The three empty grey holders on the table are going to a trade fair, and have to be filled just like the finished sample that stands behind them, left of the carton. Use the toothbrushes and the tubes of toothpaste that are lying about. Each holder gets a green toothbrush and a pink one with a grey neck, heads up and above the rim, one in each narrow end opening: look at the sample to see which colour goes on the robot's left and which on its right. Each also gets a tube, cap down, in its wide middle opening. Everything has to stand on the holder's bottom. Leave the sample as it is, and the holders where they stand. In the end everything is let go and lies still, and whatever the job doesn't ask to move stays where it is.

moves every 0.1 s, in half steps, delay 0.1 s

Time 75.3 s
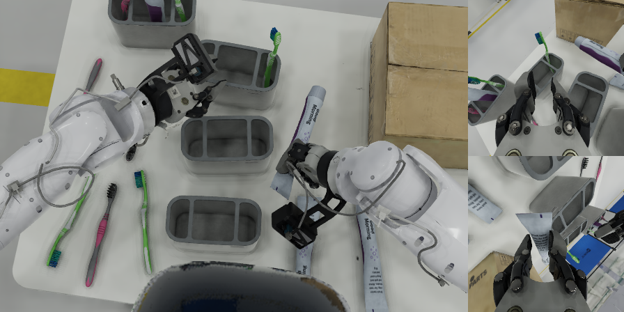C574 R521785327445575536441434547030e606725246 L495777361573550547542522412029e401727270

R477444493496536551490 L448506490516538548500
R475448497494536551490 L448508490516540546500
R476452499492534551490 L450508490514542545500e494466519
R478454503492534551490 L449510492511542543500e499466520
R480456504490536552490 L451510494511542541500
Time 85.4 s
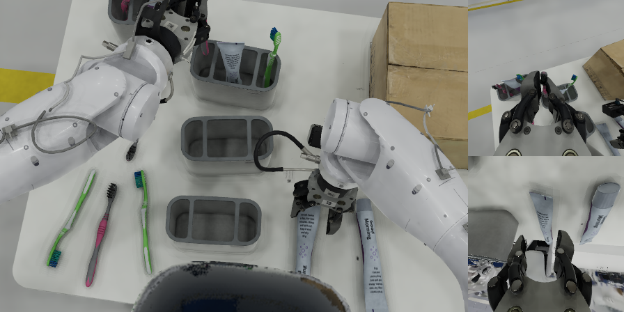C574 R534805308484594470597510477054e588724264 L490753383544545578588495453009e404710282

L497592494
L499592494
L498582496
L498572496e521540487
L498554498e517532488
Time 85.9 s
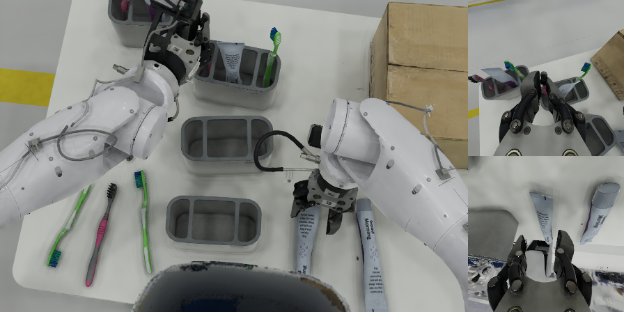C574 R534805308483594470597510477054e588724264 L490773382543545578588497453009e408717281

L498540498
L498520500500500500516
L500508500502500500516
L500504500502500500513
hold
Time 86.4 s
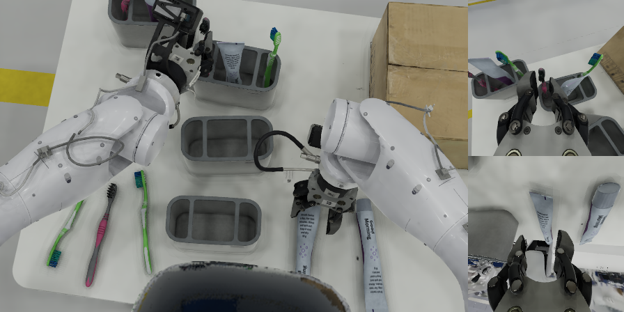C574 R534805308483594470597510477054e588724264 L490778382543545578589496454023e410721280

hold
hold
hold
L497494494
L495488491
L485480474
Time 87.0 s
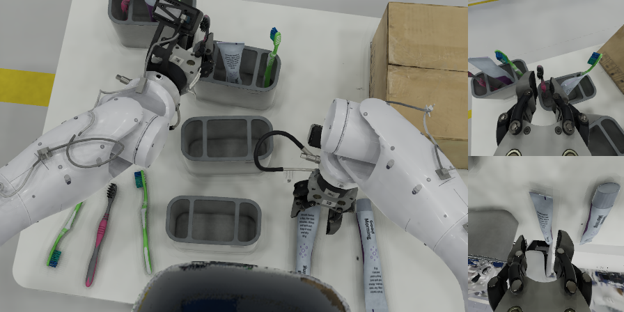C574 R534805308484594470597510477054e588724264 L490777381543545578589496454024e407720279

L477472459
L467474432492500501500
L460478410484500502500
L458490409467500506500
L461500414451500510500
